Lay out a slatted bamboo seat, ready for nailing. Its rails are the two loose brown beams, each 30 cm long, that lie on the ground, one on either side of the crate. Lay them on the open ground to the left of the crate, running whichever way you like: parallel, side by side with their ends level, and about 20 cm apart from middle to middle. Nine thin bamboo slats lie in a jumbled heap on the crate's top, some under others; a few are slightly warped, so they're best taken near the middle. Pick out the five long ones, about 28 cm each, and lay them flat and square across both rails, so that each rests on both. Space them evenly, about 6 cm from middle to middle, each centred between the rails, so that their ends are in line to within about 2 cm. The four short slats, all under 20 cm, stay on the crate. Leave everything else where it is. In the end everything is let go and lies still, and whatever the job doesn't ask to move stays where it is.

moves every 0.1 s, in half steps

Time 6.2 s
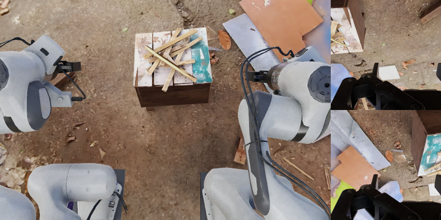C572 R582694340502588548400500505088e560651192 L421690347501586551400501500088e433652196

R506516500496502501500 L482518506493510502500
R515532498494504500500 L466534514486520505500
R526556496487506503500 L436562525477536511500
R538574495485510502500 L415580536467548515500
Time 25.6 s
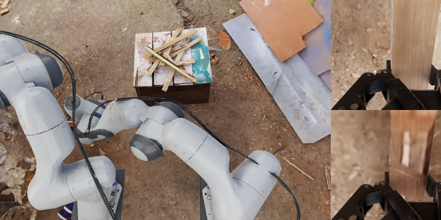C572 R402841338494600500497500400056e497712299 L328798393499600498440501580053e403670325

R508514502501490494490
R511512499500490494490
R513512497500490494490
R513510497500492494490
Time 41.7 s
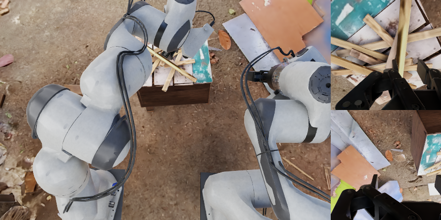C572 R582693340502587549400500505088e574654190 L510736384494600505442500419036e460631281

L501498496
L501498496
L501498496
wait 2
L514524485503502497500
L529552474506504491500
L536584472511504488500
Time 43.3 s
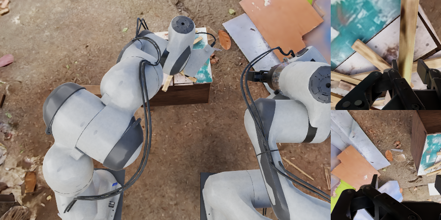C572 R582693340502587549400500505088e574654190 L515757378499600509439506421036e466634282

L499518512505500497500
L501514513505500497500
L501512511505500497500
L501512511505498497500
L501512511505498497500
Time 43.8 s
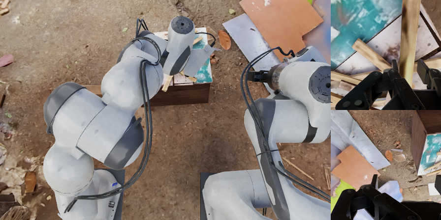C572 R582693340502587549400500505088e574654190 L515758379500600509439507421036e467634282

L500512508
L499510506
L500506502
hold
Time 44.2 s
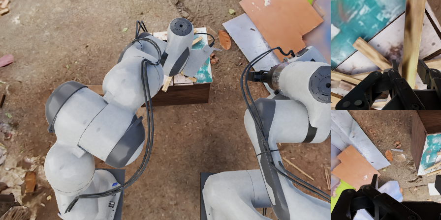C572 R582693340502587549400500505088e574654190 L515759380501599511439509421036e467635283

hold
hold
hold
L500498498500500500464
L500498498500500500464
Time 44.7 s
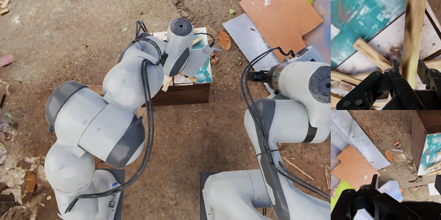C572 R582693340502587549400500505088e574654190 L515759380501599511439509421029e467635283

L500498498500500500466
L500498498500500500476
L499498498500500500481
L499498498500500500482
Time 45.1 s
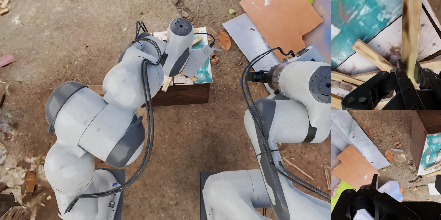C572 R582693340502587549400500505088e574654190 L515759380501599511439509421019e467635283

L499498498500500500482
hold
hold
hold
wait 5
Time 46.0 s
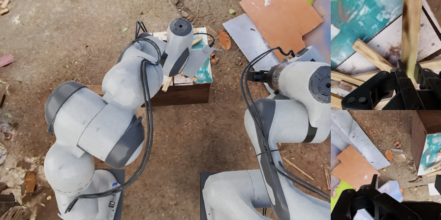C572 R582693340502587549400500505088e574654190 L515759380501599511439509421018e467634283

hold
hold
L500480502
L500462502
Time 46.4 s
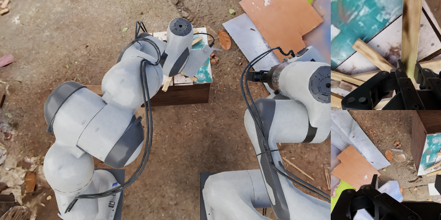C572 R582693340502587549400500505088e574654190 L515758380501599511439510421018e466634283

L500428502
L496400499
L484378496497508503490
L474366496497516505490
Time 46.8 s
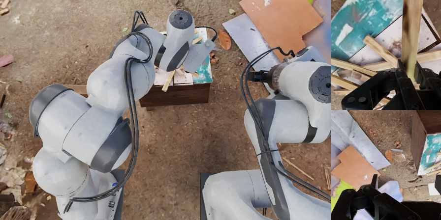C572 R582693340502587549400500505088e574654190 L516746380502599512438511423018e459631280

L454382495497522505490
L438404493496524507490
L434436492496524507490
L435460490498522508490
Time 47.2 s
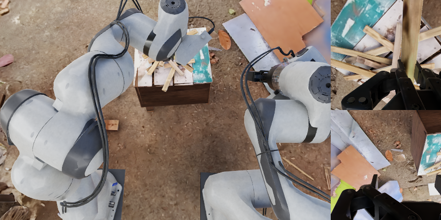C572 R582693340502587549400500505088e574654190 L509732380503599512430510429018e449627276

L451482490497516505490
L465492491497510505490
L479496495497508505490
L484498498499506506490
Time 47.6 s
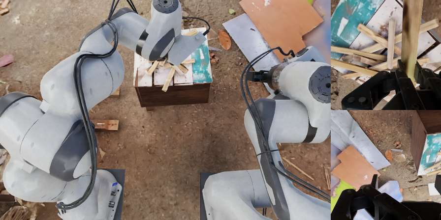C572 R582693340502587549400500505088e574654190 L506731378503599512427510432018e445626275

L485496500499504506490
L487496501499504506490
L489496501
L493494502
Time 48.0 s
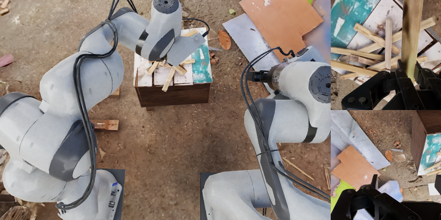C572 R582693340502587549400500505088e574654190 L504731378501599511426508433018e444626275

L495494505
L499494506
L501496504
L503498503
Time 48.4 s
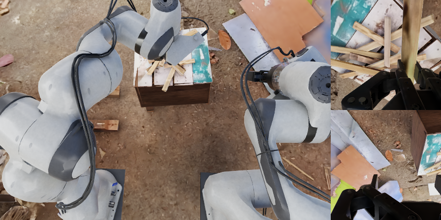C572 R582693340502587549400500505088e574654190 L504730378501599511426508433018e444626275

hold
hold
hold
hold
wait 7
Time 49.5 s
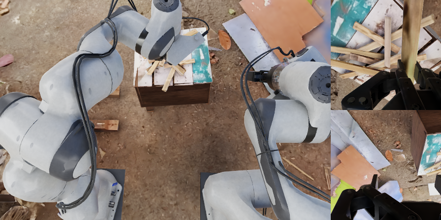C572 R582693340502587549400500505088e574654190 L504730378501599511426508434018e444626275

hold
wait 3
L472508514500504500490
L444516527500508500490
L400530545500516500490
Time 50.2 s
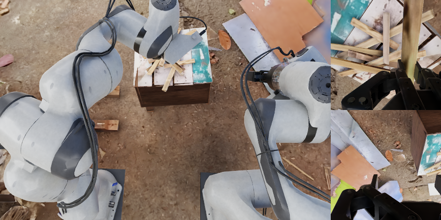C572 R582693340502587549400500505088e574654190 L500731381499599511425507435018e444626276

L372540557500522500490
L354548564500526498490
L349554567501528496490
L349556569501528496490
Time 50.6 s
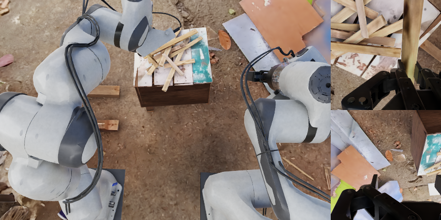C572 R582693340502587549400500505088e574654190 L477736390498600509417504444018e444627279

L350558572503528497490
L352558574502530499490
L352556578504530499490
L351554584504530501490
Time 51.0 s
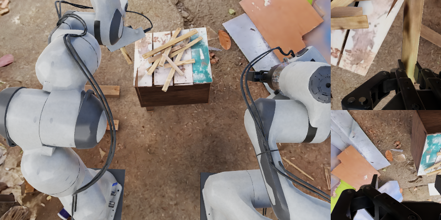C572 R582693340502587549400500505088e574654190 L453744399500600508411504455018e446629286

L348552590506528501490
L347554592506528501490
L346556589506530501490
L345564577505530503490
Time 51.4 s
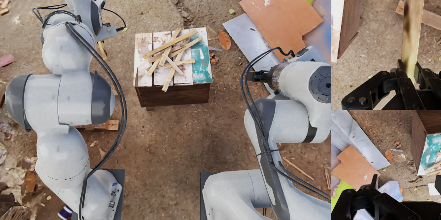C572 R582693340502587549400500505088e574654190 L428751410500600508405503468018e447635298

L342570561503530503490
L348582532503528503490
L352590506504528501490
L370598469506528501490
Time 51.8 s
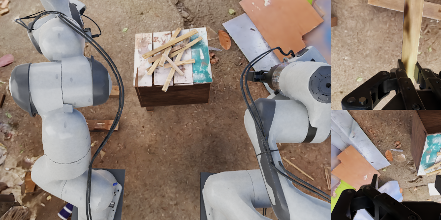C572 R582693340502587549400500505088e574654190 L405764412500600507402501482018e443642309

L386602438506528501490
L408602405508528502490
L427600381508528502490
L442594362508520500490
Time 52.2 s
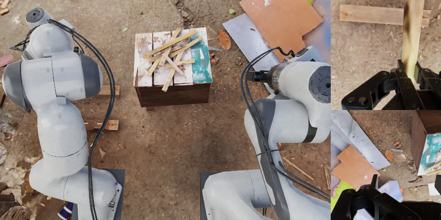C572 R582693340502587549400500505088e574654190 L389780399500600507400500495018e436645313

L451590352506512500490
L455584344506506500490
L455580342506502500490
L455580342506502501490
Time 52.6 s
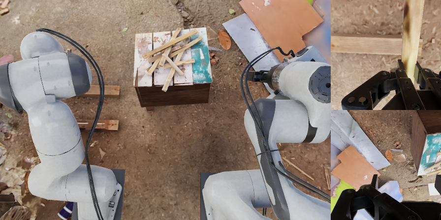C572 R582693340502587549400500505088e574654190 L381796378502600507400502498018e429646314

L453582342506500501490
L455598359505500503490
L457614374503500505490
L465624409502502507490
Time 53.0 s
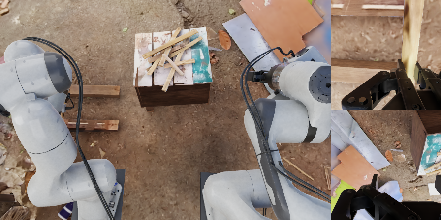C572 R582693340502587549400500505088e574654190 L376811359503599510400503498018e416650315

L473630435500502506490
L480618466499500506490
L484604483499500506490
L484580492498500508490
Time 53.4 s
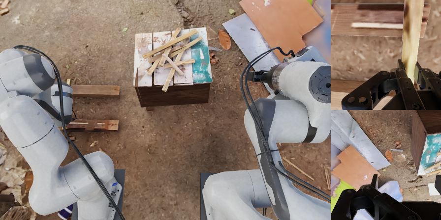C572 R582693340502587549400500505088e574654190 L375827354504599510400504499018e401662319

L485562494500500508490
L484542490498500508490
L483528487498498508490
L482516483498498508490
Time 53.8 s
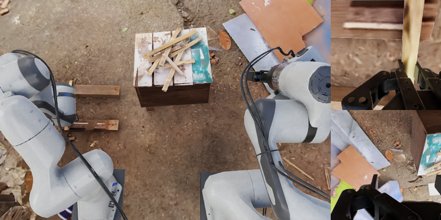C572 R582693340502587549400500505088e574654190 L375834355504599511400504499018e395669320

L485506484498500510490
L488502481496500507490
L487500478496500507490
L487498478496500507490
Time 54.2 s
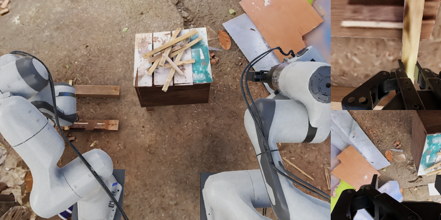C572 R582693340502587549400500505088e574654190 L375834355504599512400504499018e394670320

L487498478496500507490
L491500479496500507490
L494500484497500505490
L499500489
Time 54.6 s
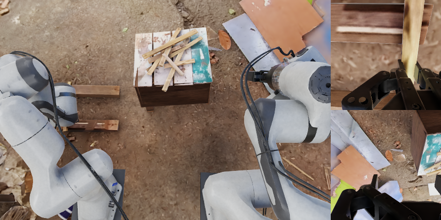C572 R582693340502587549400500505088e574654190 L373835353501599510400501498018e394671320

L501498494
L503498497
L503496497
L504496499
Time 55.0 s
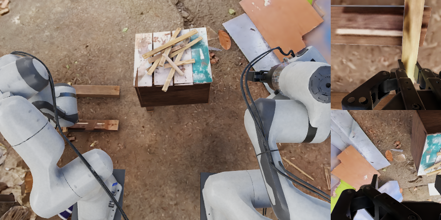C572 R582693340502587549400500505088e574654190 L373835353500600510400500498018e394671320

L504496501
L504496501
L502496500
hold
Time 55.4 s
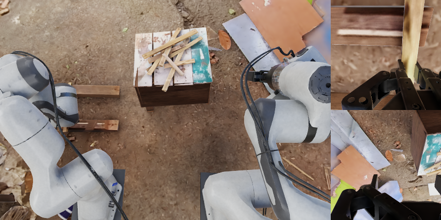C572 R582693340502587549400500505088e574654190 L373835353500600510400500499018e394671320

hold
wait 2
L500496500500500500518
L500496500500500500518
L500498500500500500518
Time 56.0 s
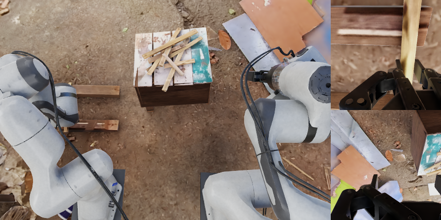C572 R582693340502587549400500505088e574654190 L373834353500600510400500499030e394670320

L500500500500500500511
hold
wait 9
L500476500
L500450500
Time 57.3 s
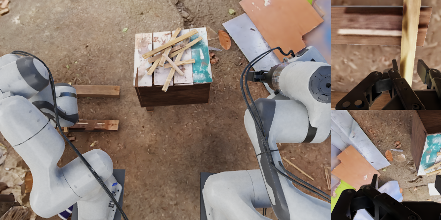C572 R582693340502587549400500505088e574654190 L373834352499600510400500498036e396669320

L500404500
L506368501
L515332506500512494500
L526310504498524493500
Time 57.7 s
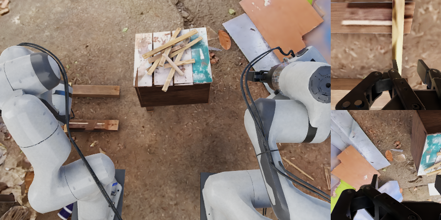C572 R582693340502587549400500505088e574654190 L371818355498600510400498501036e408656317

L543304511496534491500
L557304512496538491500
L571314522494540490500
L575322529494542490500
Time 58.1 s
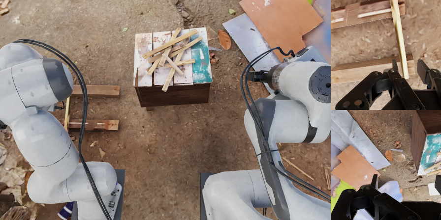C572 R582693340502587549400500505088e574654190 L376791361501600508402499521036e423638302

L576328535494544492500
L573332539493544494500
L570334540495544495500
L567336546495544497500
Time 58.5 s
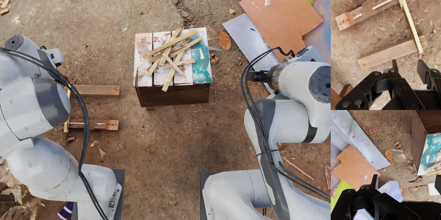C572 R582693340502587549400500505088e574654190 L389767369506600506410503542036e427628285

L571342553495544497500
L579350557492544498500
L596366561492544500500
L608382564491546502500
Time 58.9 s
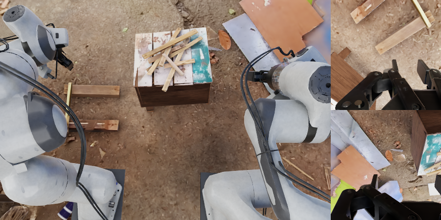C572 R582693340502587549400500505088e574654190 L403746378509600503421505561036e428625275

L622406564491546502500
L630426564491548502500
L637450561491548504500
L641470562491550504500
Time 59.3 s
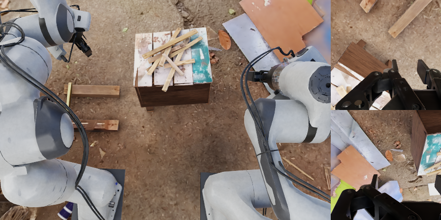C572 R582693340502587549400500505088e574654190 L426734387510599500436507577036e432625275

L645490563491540504500
L648502566491532502500
L650510567491520502500
L654510568492510500500
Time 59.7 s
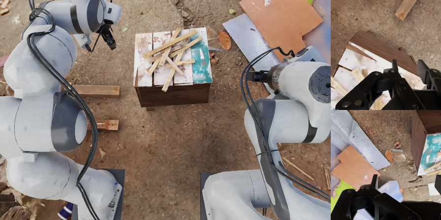C572 R582693340502587549400500505088e574654190 L451733394509600497449507586036e437627282

L658510569494504500500
L660510569494502500500
L660510569494500500500
L661510571493500502500
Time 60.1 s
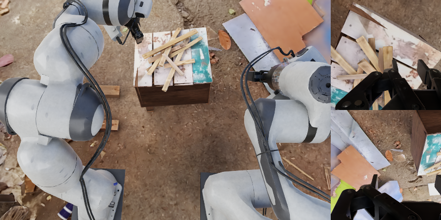C572 R582693340502587549400500505088e574654190 L476734401509600497450507587036e445632292

L660510571493498502500
L659512573493498502500
L645514569494498500500
L633514568
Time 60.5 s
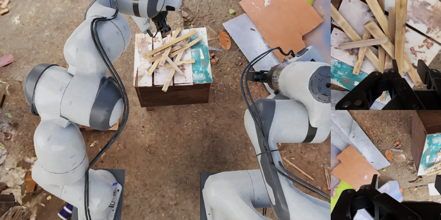C572 R582693340502587549400500505088e574654190 L501735408509600497450508586036e454639301

L610514563
L593512556
L570510549
L554508540
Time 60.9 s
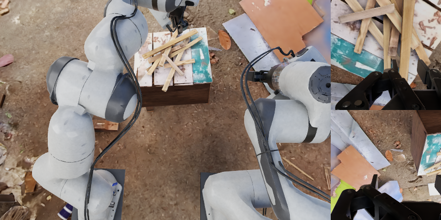C572 R582693340502587549400500505088e574654190 L516736414510599496450508586036e460646308

L529506532
L513506524
L500506518
L495504513
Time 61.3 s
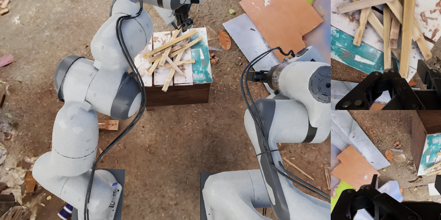C572 R582693340502587549400500505088e574654190 L519736416510599496450508586036e462650311

L493504511
L491504510
L493506511
L493506511
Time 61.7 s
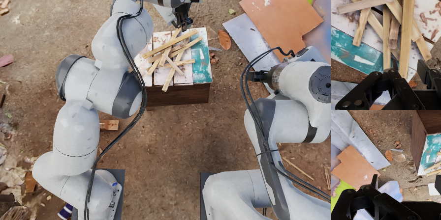C572 R582693340502587549400500505088e574654190 L519736416509599494449509586036e463651312

L496504507
hold
hold
L501496496
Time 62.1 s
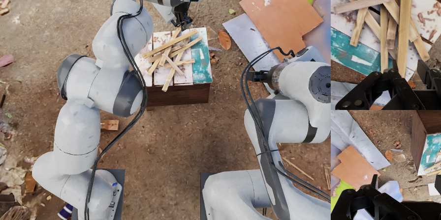C572 R582693340502587549400500505088e574654190 L519737418509599494449510586036e463652313

L501496496
L501498496
L499498496
L499498496
L499498498
L499498498
L497498497
L496530499
L495560503
L497592503
L502614509
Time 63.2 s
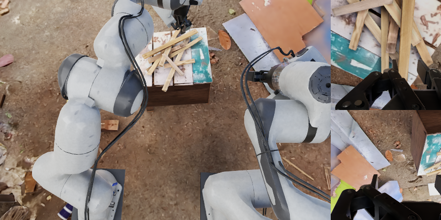C572 R582693340502587549400500505088e574654190 L518743416508599492449511585036e463653314

L506610508
L509596506
L509568506
L508548508
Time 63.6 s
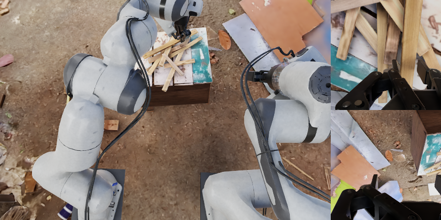C572 R582693340502587549400500505088e574654190 L519756416508599492449511585036e465657317

L506532510505502497500
L506524510505502497500
L504518509507502498500
L504516509507500498500
